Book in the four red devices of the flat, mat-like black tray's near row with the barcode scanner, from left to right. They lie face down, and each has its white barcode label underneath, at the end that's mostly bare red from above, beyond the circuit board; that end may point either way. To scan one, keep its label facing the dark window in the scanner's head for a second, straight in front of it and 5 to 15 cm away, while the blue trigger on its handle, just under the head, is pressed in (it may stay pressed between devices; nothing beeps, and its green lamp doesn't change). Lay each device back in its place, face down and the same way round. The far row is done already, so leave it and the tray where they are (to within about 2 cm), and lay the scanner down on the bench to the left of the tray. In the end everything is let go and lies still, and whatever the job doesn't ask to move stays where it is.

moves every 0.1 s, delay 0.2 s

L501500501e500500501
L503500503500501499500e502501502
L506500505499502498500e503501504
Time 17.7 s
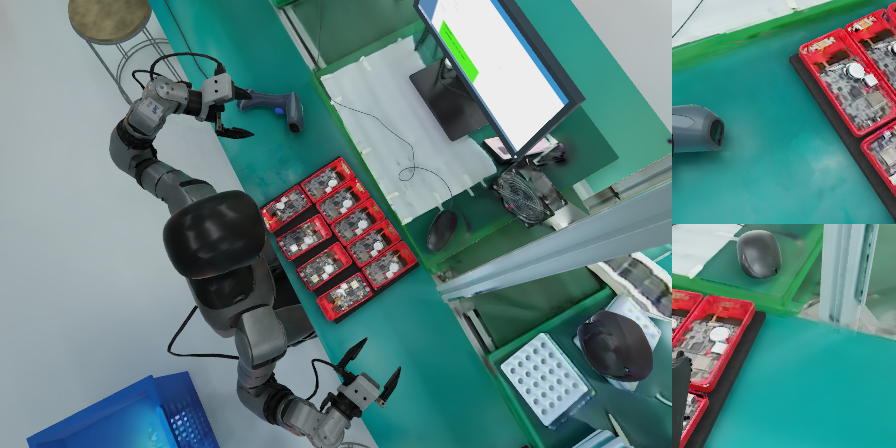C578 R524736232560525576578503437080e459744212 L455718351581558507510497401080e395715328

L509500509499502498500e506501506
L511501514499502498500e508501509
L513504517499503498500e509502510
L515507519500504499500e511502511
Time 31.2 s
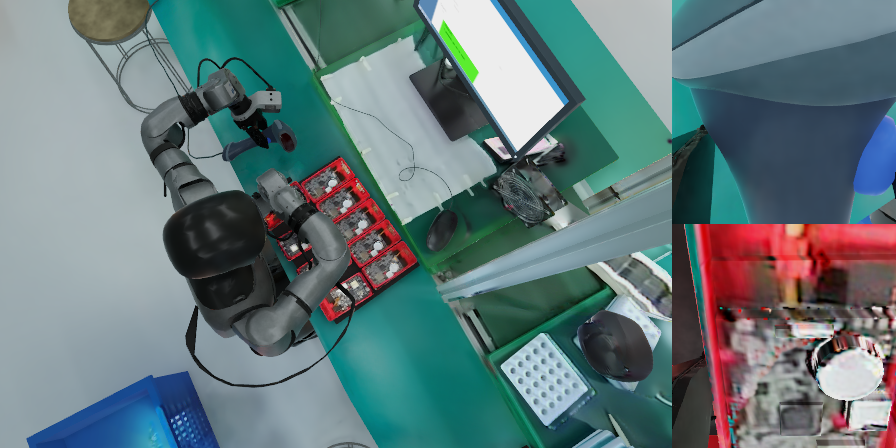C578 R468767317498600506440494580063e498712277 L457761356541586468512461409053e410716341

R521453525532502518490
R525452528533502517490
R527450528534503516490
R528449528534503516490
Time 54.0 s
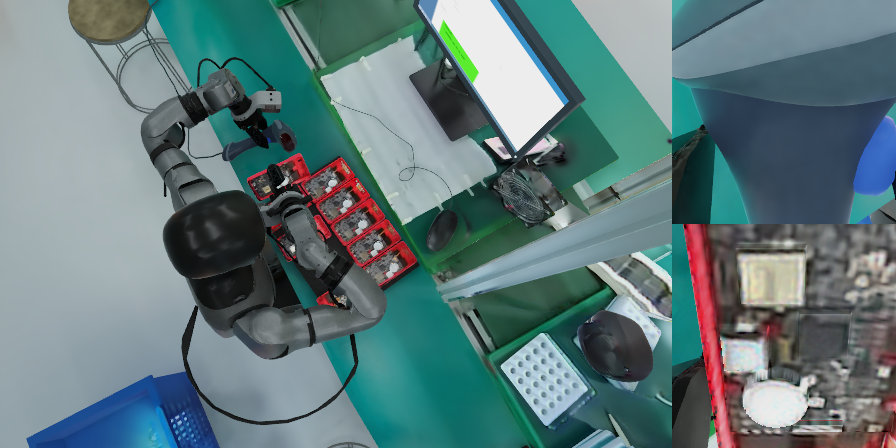C578 R467734324466557575470418549063e514713255 L457761356541586468512461409053e410716341

hold
hold
hold
R505508489494499497490
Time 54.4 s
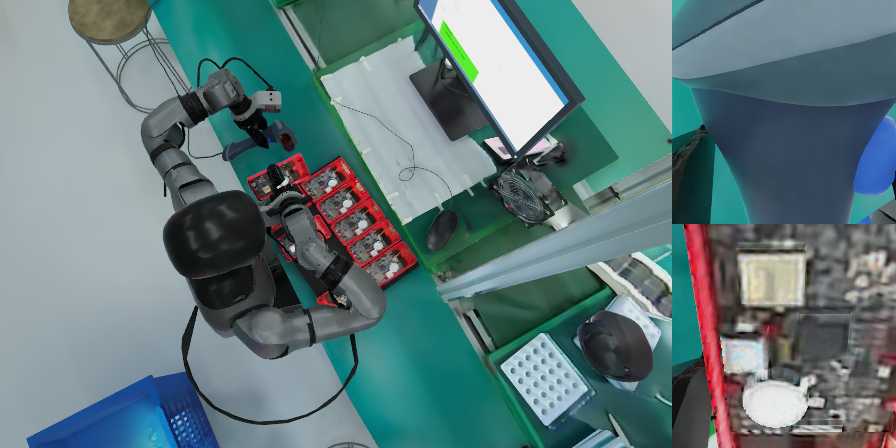C578 R467734324466557575470418549063e514713254 L457761356541586468512461409053e410716341

R510516478488499494490
R517526461480497489490
R519533451475496487490
R520538444471494486490
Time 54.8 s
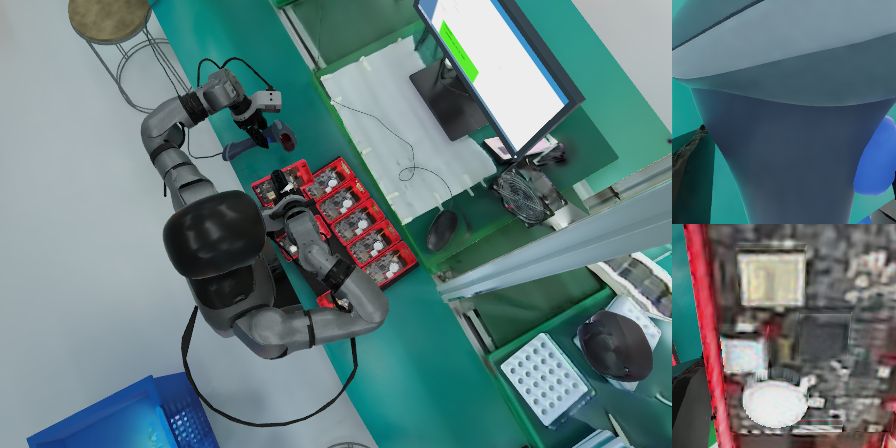C578 R470737319469565570466424556063e515712252 L457761356541586468512461409053e410716341

R520540443469494486490
R522540442469495485490e501498484
R523540441469496485490e500502486
R524539442470495485490
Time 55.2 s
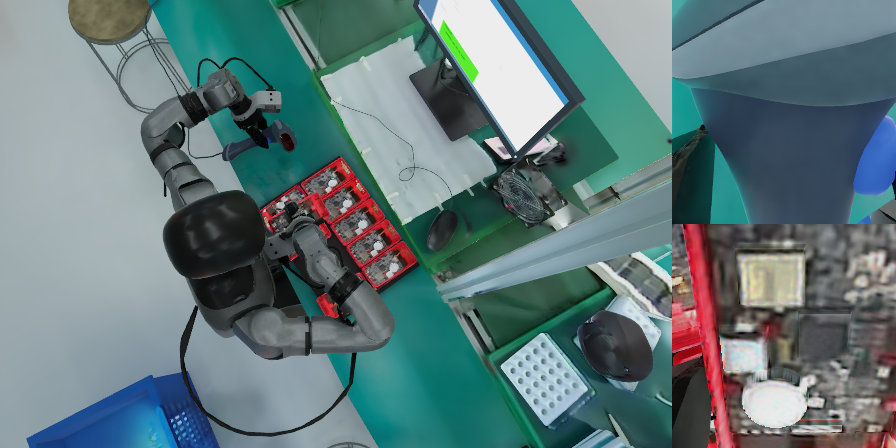C578 R478749302481588543452453574063e516707245 L457761356541586468512461409053e410716341

R526538443470495484490
R520538457477497489490
R515537471485499492490
R508533485492500496490
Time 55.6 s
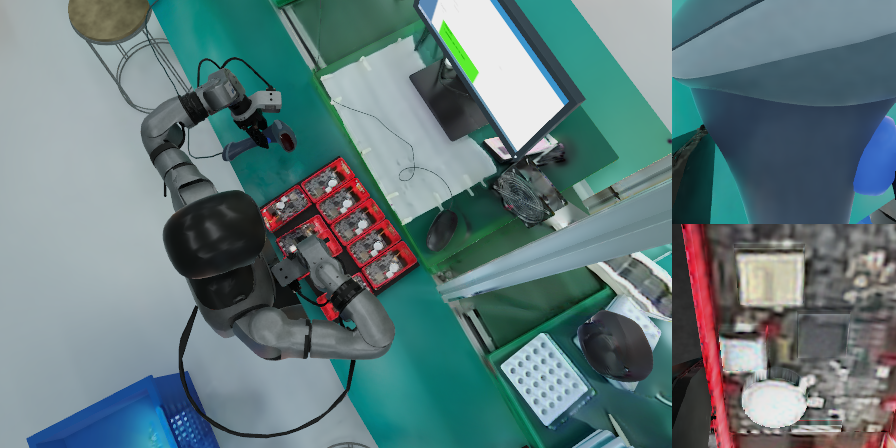C578 R486762283495599510443489582063e517708241 L457761356541586468512461409053e410716341

R504528491495499498490
R504523496
R504519496
R504516497
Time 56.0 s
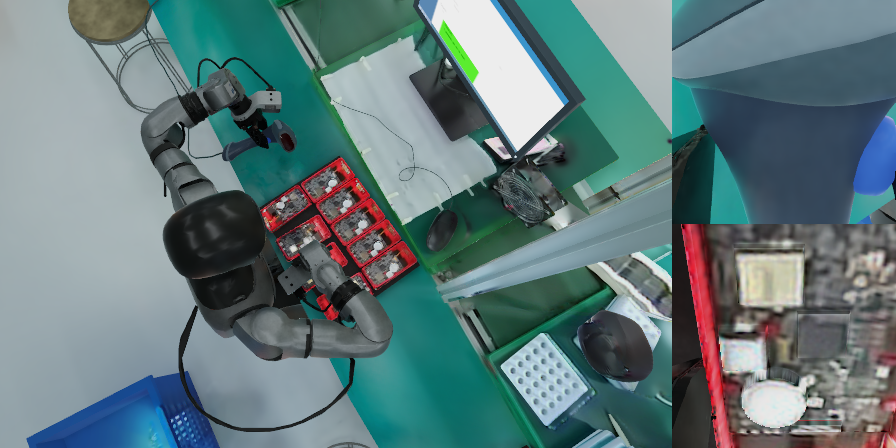C578 R489772279500600501442499582063e516711242 L457761356541586468512461409053e410716341

R504514497
R503509496
R501506495
R499503495499500500515
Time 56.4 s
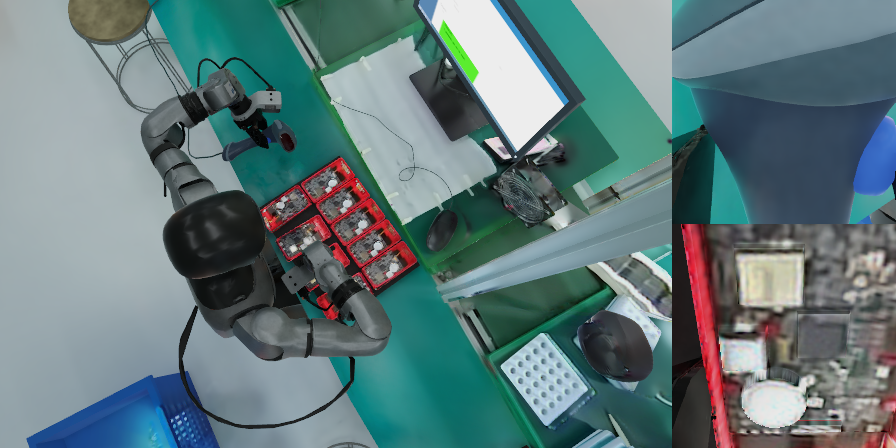C578 R490776279500600500442500582063e516713242 L457761356541586468512461409053e410716341

R499503495499500500515
R499503495498500500512
R499503494
R499502495
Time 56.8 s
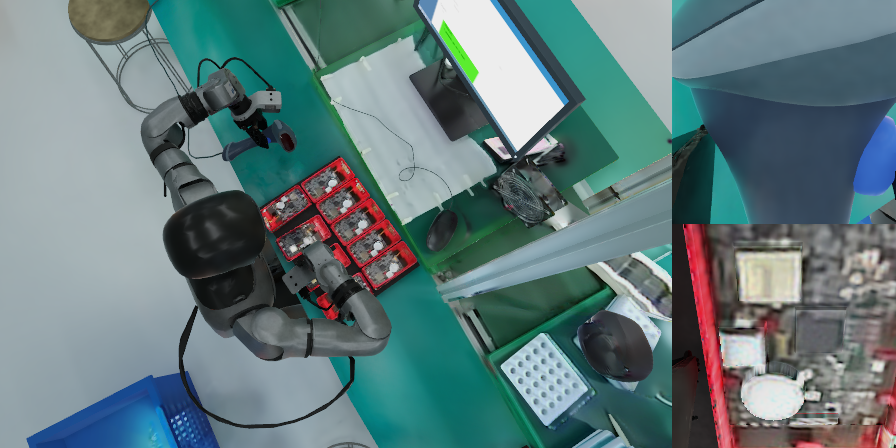C578 R490777279500600501442500581076e516714242 L457761356541586468512461409053e410716341

R499501497
hold
hold
hold
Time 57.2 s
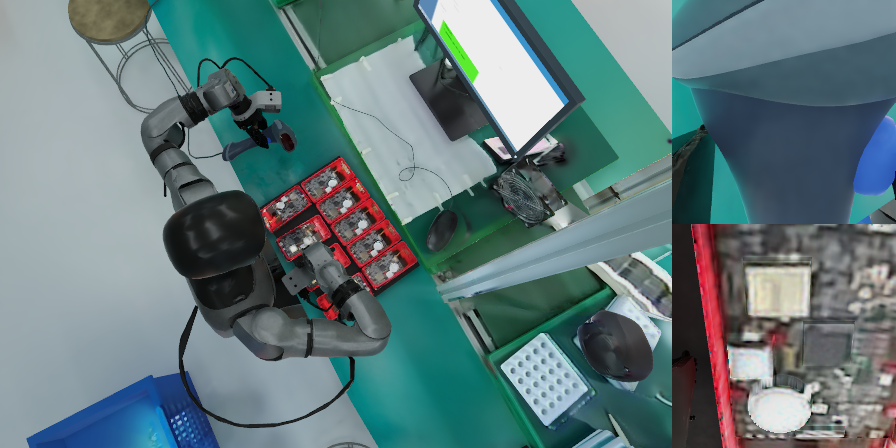C578 R490777278500600500442500581076e516714242 L457761356541586468512461409053e410716341

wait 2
R500489500
R500477500
R506469491501501501500
R512468482501502501500
R519478469500503501500
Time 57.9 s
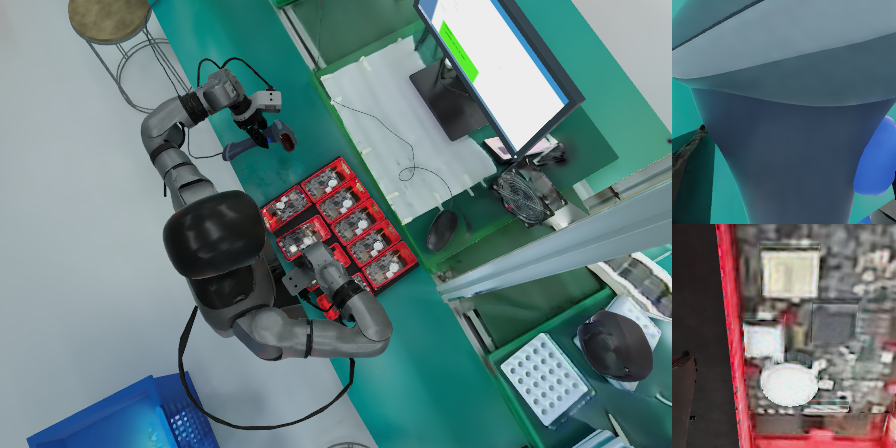C578 R491773278501600499442501582076e516711240 L457761356541586468512461409053e410716341

R521488463500503502500
R519496467500502502500
R513499475501500502500
R507501488
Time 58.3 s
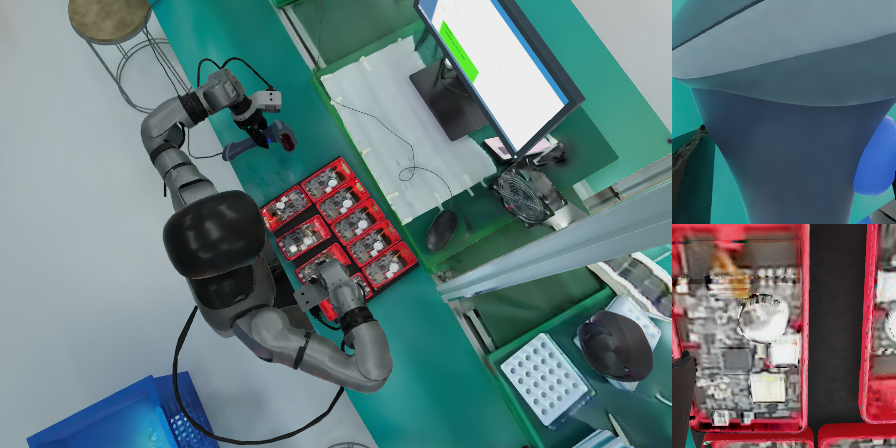C578 R500766266502600499449502586076e514702226 L457761356541586468512461409053e410716341

R503501495
hold
hold
hold
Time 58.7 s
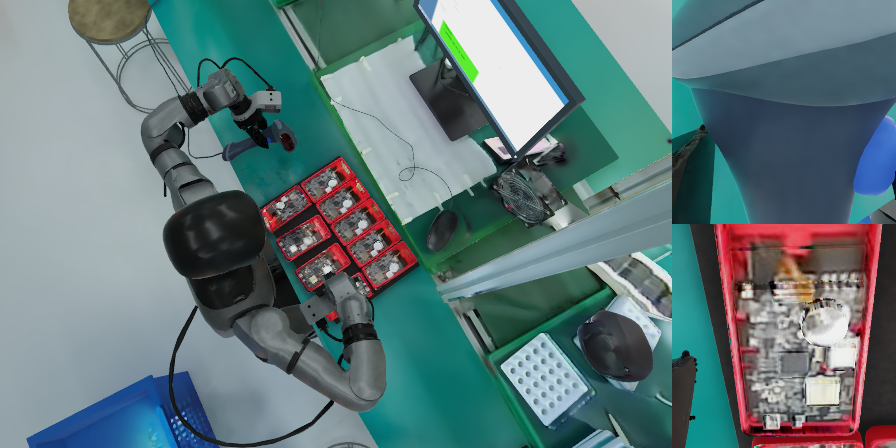C578 R502765261501600500449501586076e511699220 L457761356541586468512461409053e410716341

R504511501500499501500
R507521502500498501500
R508527501
R507527501
R506522500
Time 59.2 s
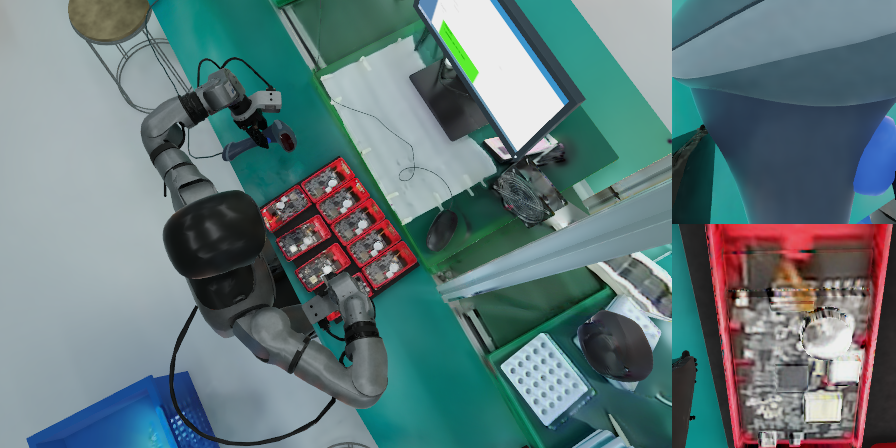C578 R503770262499600500447500585076e512702221 L457761356541586468512461409053e410716341

R505516500
R504508500
R502503501
R501501501500500499460
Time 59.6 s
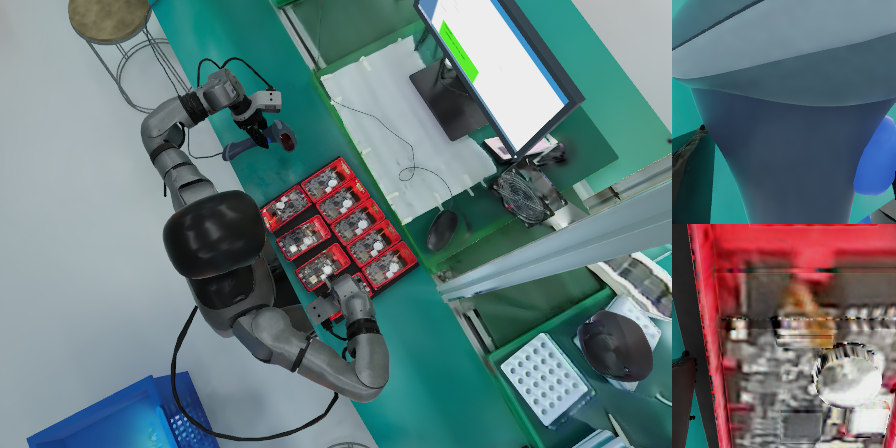C578 R504777262499600499446500584076e513706223 L457761356541586468512461409053e410716341

R501501501500499500460
R501500500500500500460
R501500500500500500460
R501500500500500499460
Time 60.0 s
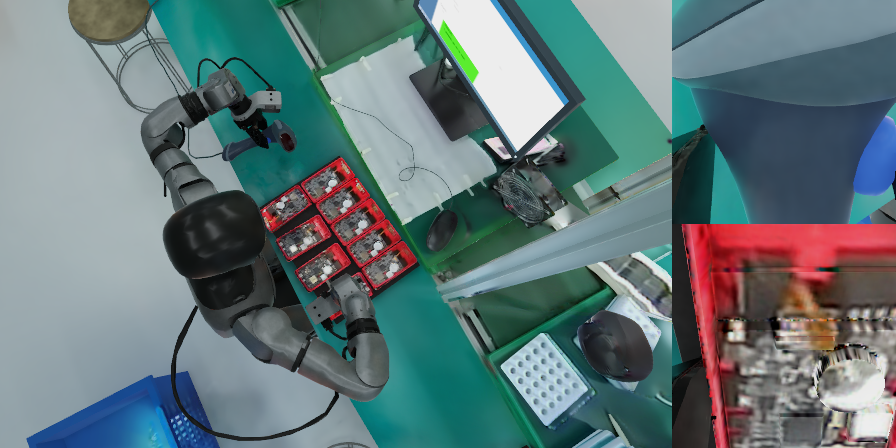C578 R504778262499600500446500584063e513706223 L457761356541586468512461409053e410716341

hold
hold
hold
hold
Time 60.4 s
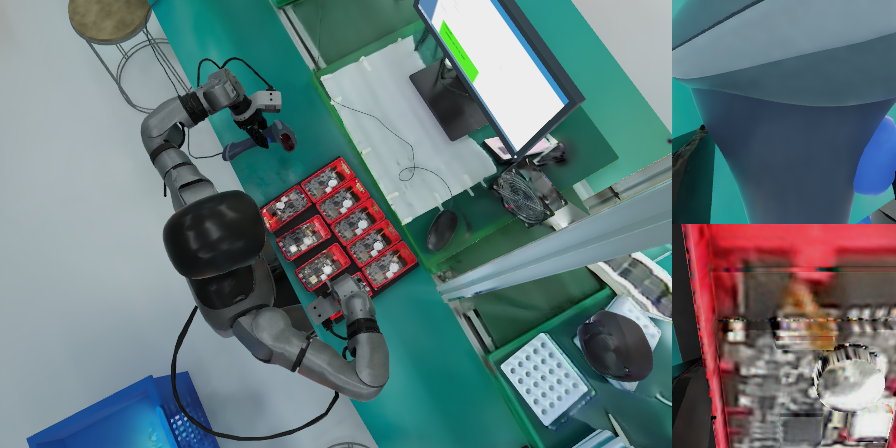C578 R504778262499600500446500584063e513706223 L457761356541586468512461409053e410716341

R498497499
R497493498
R495480498
R495468500
R490461521507500505490
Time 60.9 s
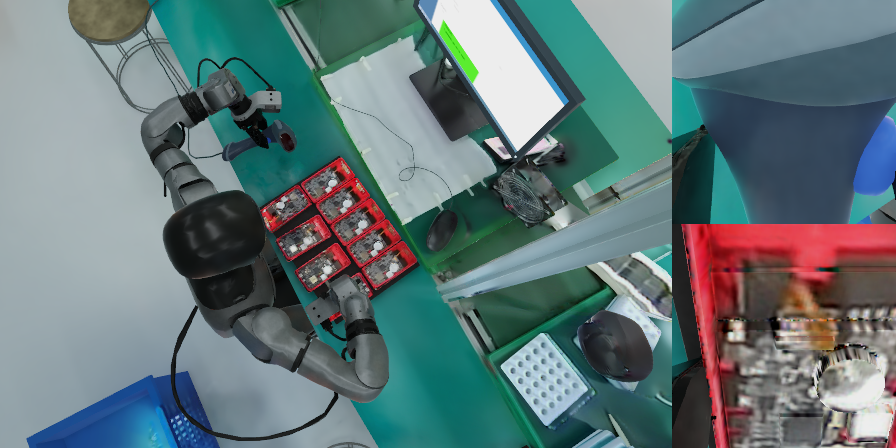C578 R504777261501600499446501584063e513705223 L457761356541586468512461409053e410716341

R486460539513500510490
R484463556519501512490
R485465563521502513490
R487466568523503513490e508509522
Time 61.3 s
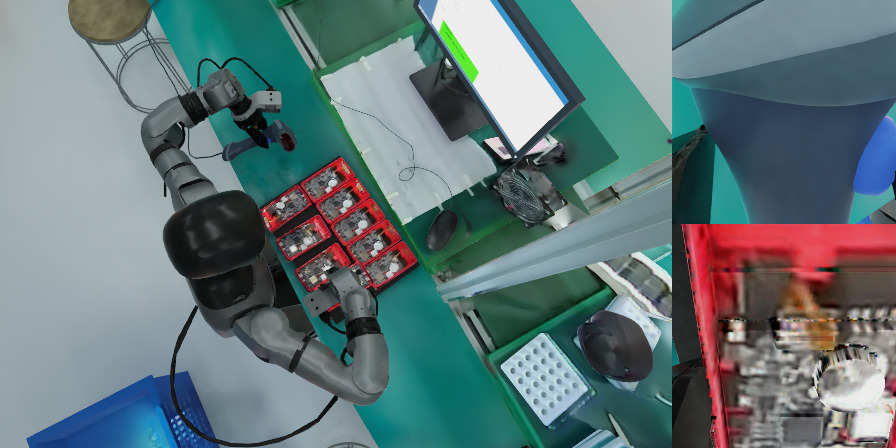C578 R502764269497600509447491584063e513700223 L457761356541586468512461409053e410716341

R490465568523503513490e507512524
R490464570524503512490
R492461570525503511490
R491461570525503512490
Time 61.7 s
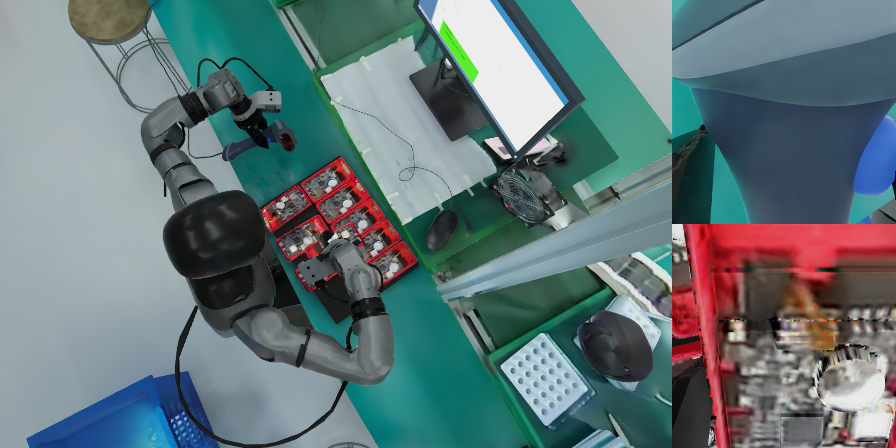C578 R497754292482593533451463579063e516703232 L457761356541586468512461409053e410716341

R493460570525504512490
R493460569524504512490
R495459568524504511490e495514537
R498465556521504509490e494513530
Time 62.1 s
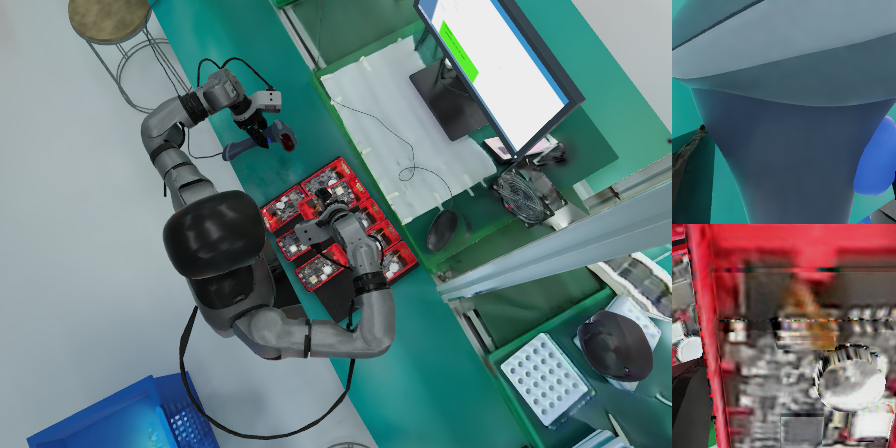C578 R492744316471577557460437566063e516706243 L457761356541586468512461409053e410716341

R501469544518503507490
R503478524511502503490
R501484512506501501490
R501487504504500500490
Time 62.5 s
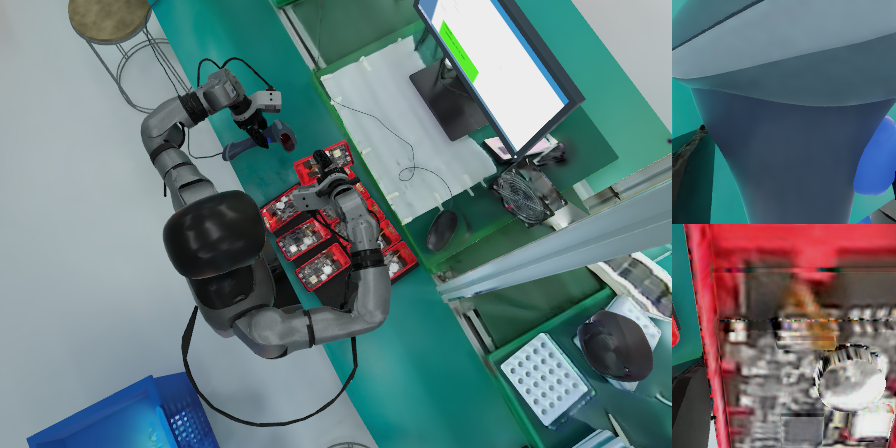C578 R490736334467561572470421553063e515710253 L457761356541586468512461409053e410716341

R499488503504499500490
R499488503504499500490
R499488503503499500490
R499491502
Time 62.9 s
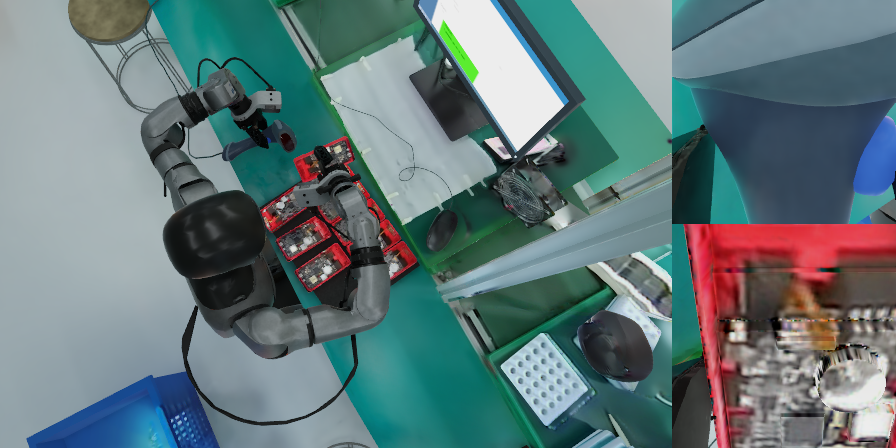C578 R491735335467559573471420552063e514710255 L457761356541586468512461409053e410716341

R500495501
R499498500
hold
hold
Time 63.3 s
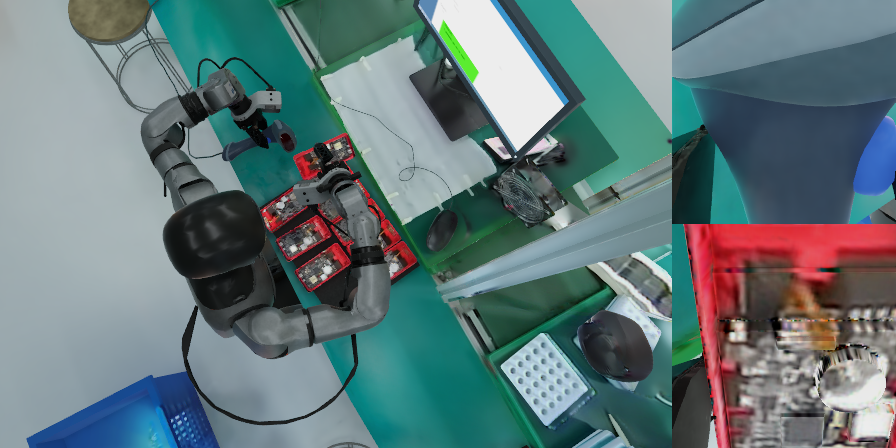C578 R491733336467558575470419550063e514710255 L457761356541586468512461409053e410716341

hold
hold
hold
hold
hold
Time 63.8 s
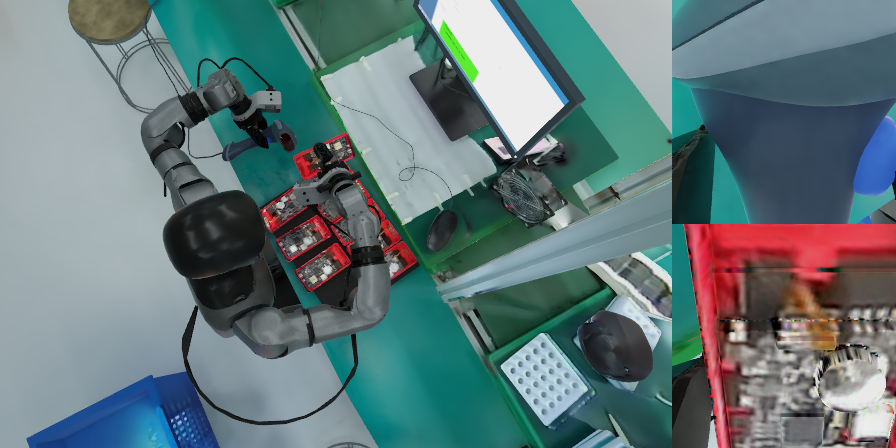C578 R491732336467558574470419550063e514710255 L457761356541586468512461409053e410716341

hold
hold
hold
hold
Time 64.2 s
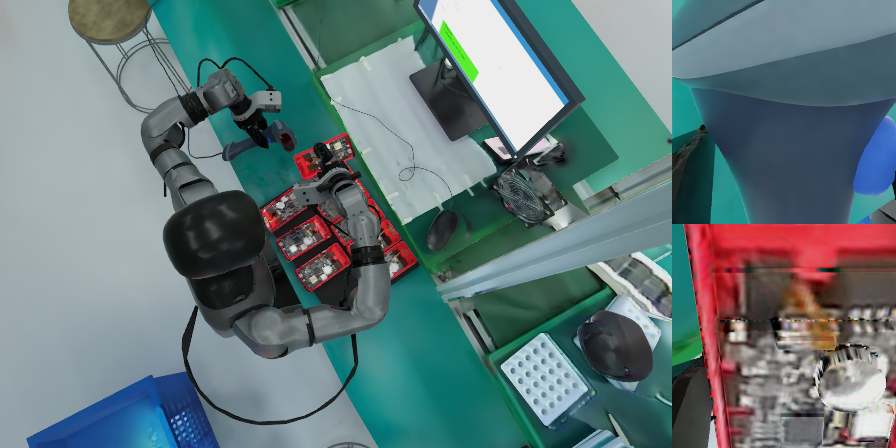C578 R491732336467558574470419550063e514710255 L457761356541586468512461409053e410716341

R502507486496500498490 L502500510505506501490
R504513472491499496490 L504499521510512502490
R504522451484498493490 L506500534516519503490
R505529439479498491490 L506502540520522504490
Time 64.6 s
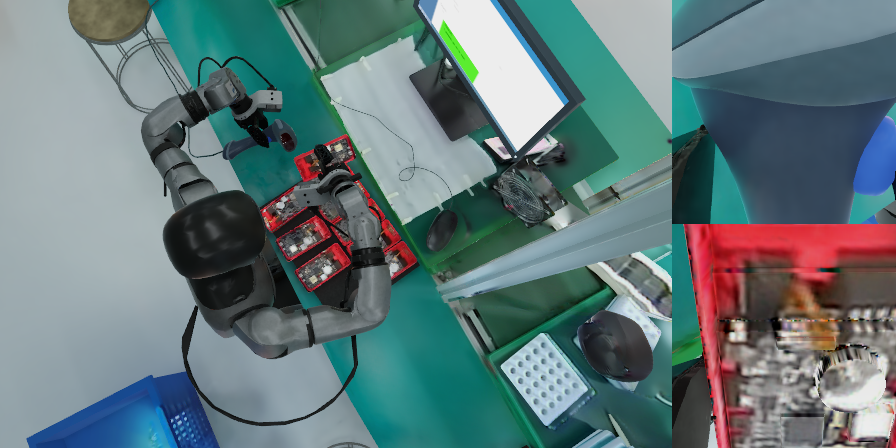C578 R492733333468560573469420552063e515709252 L458761358539587469508463407053e411715342

R503533432477497490490 L504504543521524505490
R501534431477496490490 L501506544522524506490
R503534430476497490490e497502464 L499507545523524507490
R503534429476497490490e494503465 L499507545523525508490
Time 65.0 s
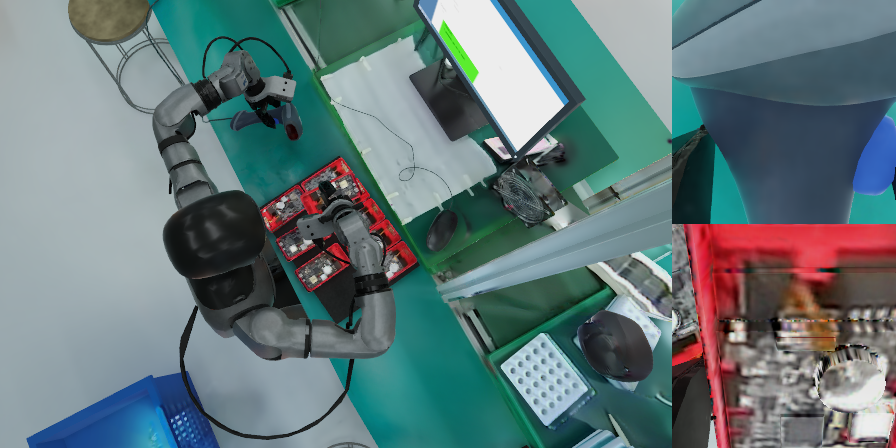C578 R495742312475579557459439568063e516707240 L463759371533593482482487402053e418711345

R504532430477496490490 L499519536518520507490
R507530430477496488490 L496532527513514506490
R506533429476496489490 L494539515507507505490
R505534428476496489490 L497534509505503502490
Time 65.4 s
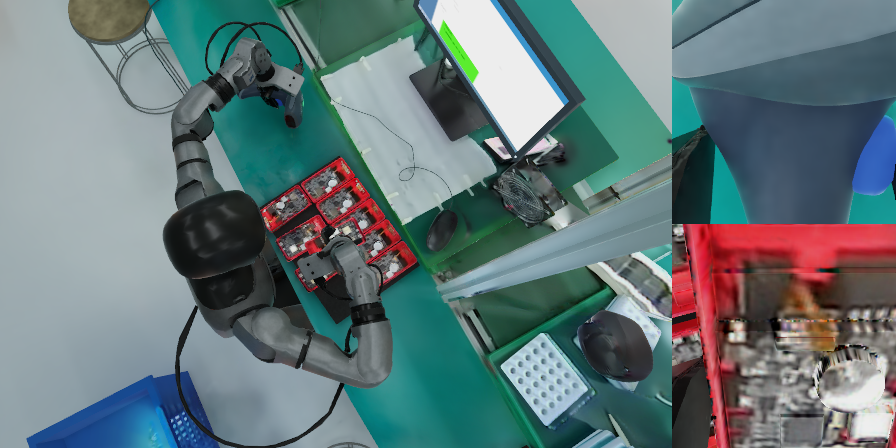C578 R498752288485594532453465581063e514706227 L465763385525597496458507410053e426715347

R505536438479497491490 L498524505503501501490
R504537448482497493490 L500516503
R502535468489498496490 L500508502
R501532482494498498490e497519497 L502502502
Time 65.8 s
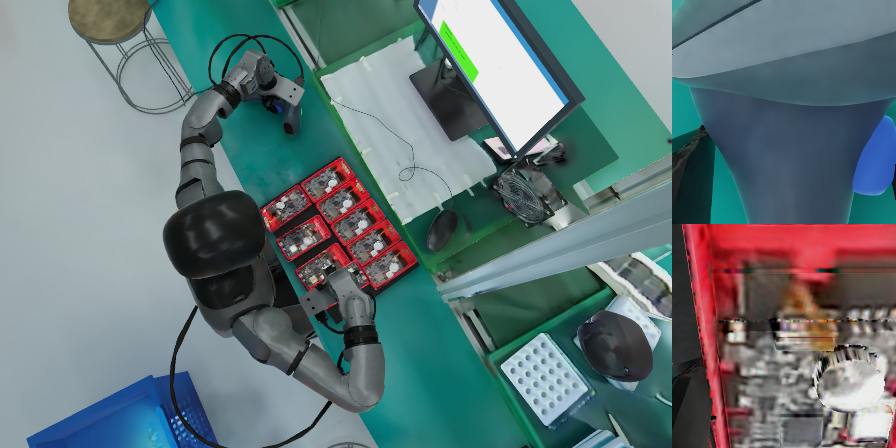C578 R501763266497600507448492585063e511705218 L464775387522597498454509412053e429721347

R501528493497499499490e499520501 L502500502
R502524496 L501500502
R505518498 L501500502
R503516495 L502500502
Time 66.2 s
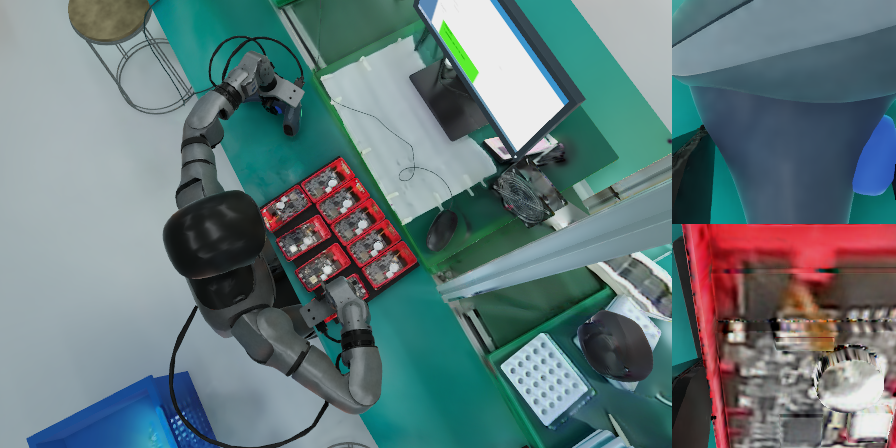C578 R501773261499600501446499584063e510710217 L464776387522597498453509412053e430722347

R500512494 L501500502
R497508493
R496506493497500501515
R495505493498500502515
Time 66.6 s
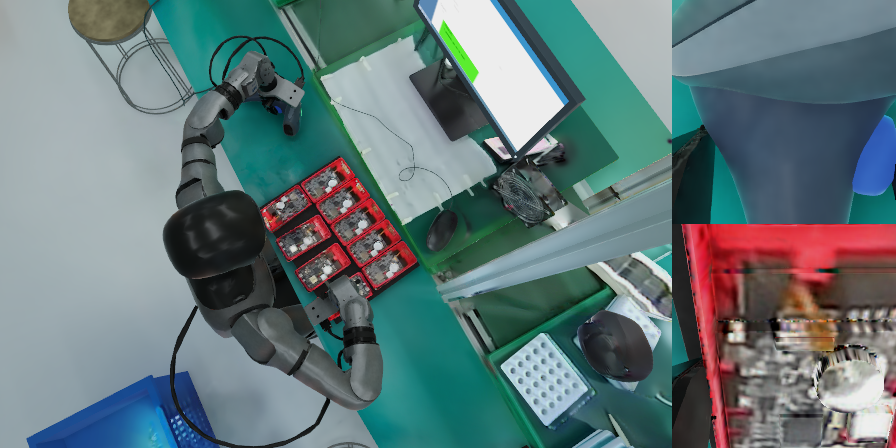C578 R504776262501600501447499585063e510712218 L464776387522598499453509412053e430722347

R495505493498500502512
R496505493
R497504494
R499502496
